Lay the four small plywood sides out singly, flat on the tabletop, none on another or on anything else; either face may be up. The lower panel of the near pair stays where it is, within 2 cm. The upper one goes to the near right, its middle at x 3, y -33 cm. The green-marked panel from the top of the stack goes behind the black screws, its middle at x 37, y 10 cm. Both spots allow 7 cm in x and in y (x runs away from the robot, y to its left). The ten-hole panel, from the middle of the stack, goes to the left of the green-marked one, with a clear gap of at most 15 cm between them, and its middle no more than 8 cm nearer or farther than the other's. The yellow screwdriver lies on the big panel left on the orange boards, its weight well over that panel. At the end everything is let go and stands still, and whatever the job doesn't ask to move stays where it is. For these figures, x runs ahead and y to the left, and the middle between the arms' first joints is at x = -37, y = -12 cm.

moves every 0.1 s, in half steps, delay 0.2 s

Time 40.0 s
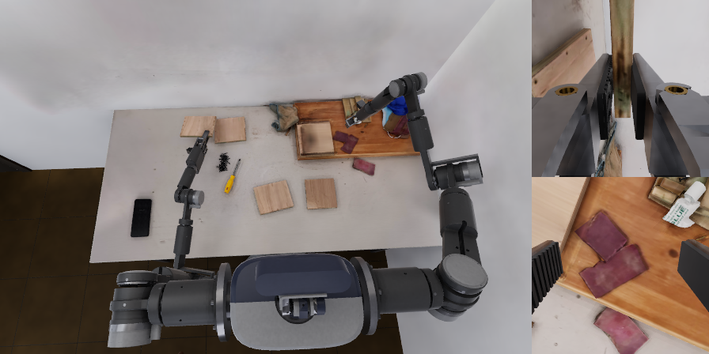C571 R587778408489597521588500547073e634727325 L421797407516532593499405533011e415784247

L441534525488490505490
L463536518492492504490
L484526509486498503535
L498512508482500505535e472490537
L500502508480502507530e468488542
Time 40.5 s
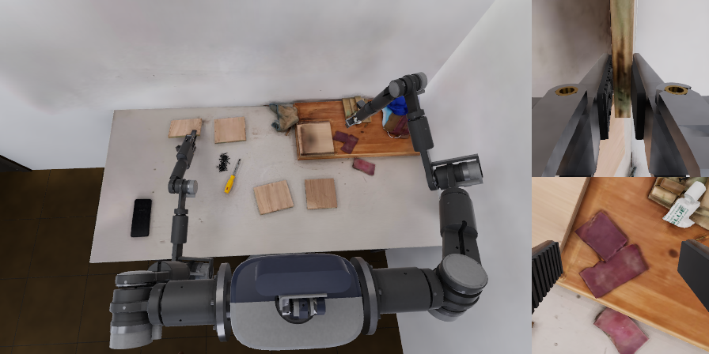C571 R587778408489597521588500547073e634727325 L408806412507545589498411545014e413782257

L502502508480504509512
L498506494472502507500
L499516478462500504500
L499504476474500503500
L501494474486500501500e483494513
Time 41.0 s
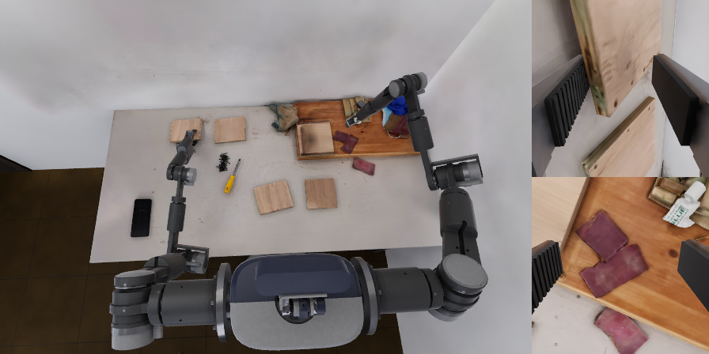C571 R587778408489597521588500547073e634727325 L408811410505565576504424565043e409779266

L501498474492500500500e484500497
L499498484
L500500492
hold
hold
